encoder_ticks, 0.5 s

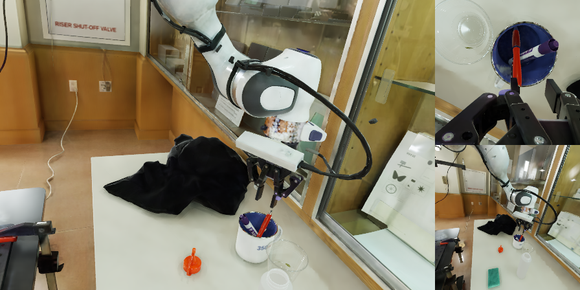R joints 2 42 -2 -93 2 136 -32, 685 1 151, -1 1 -100, -48 87 1, 36. Camera 284 -464 545, 43 81 -41, 90 -42 12
2066,2530,2025,986,2075,3590,1686,36

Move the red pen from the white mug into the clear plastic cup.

2064,2535,2025,997,2070,3590,1678,37
